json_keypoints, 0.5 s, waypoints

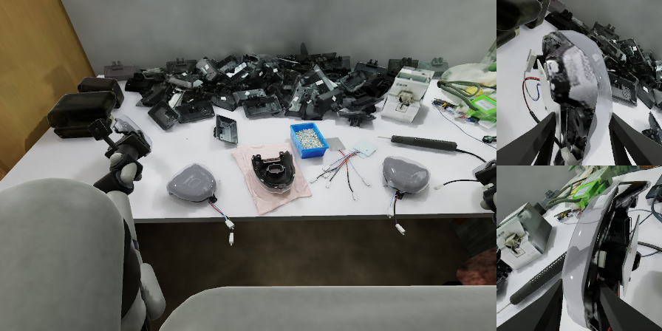R 523 -616 129, 84 -52 -17, -53 -69 -49, 28. L 649 403 132, 97 16 -17, 23 -85 48, 46. Base. Camera 63 59 603, 70 0 -71, 0 -100 0
{"right": {"points": [422.7, -553.3, 150.1, 535.6, -599.5, 141.0, 510.2, -632.4, 117.7]}, "left": {"points": [532.4, 383.4, 152.8, 656.4, 374.6, 147.9, 641.6, 430.4, 116.0]}, "base": [0.0, 0.0, 0.000]}

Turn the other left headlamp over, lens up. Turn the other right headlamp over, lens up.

{"right": {"points": [430.2, -547.3, 135.5, 531.6, -612.2, 132.6, 525.3, -618.2, 114.6]}, "left": {"points": [523.1, 379.6, 132.0, 643.0, 391.1, 129.5, 639.8, 400.6, 110.4]}}
